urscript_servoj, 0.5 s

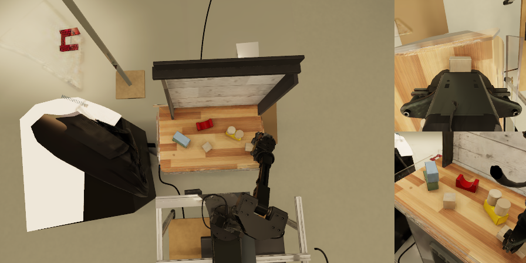R joints -28 11 35 2 45 70, 240 -125 39, 0 1 -100, -99 17 1, 29. Camera 172 86 910, 16 -1 -99, -5 -100 0
servoj([-0.4929, 0.1933, 0.6103, 0.0385, 0.7786, 1.2144])
rq_move(114)

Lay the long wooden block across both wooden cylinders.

servoj([-0.4933, 0.1752, 0.6180, 0.0358, 0.7618, 1.2175])
rq_move(166)
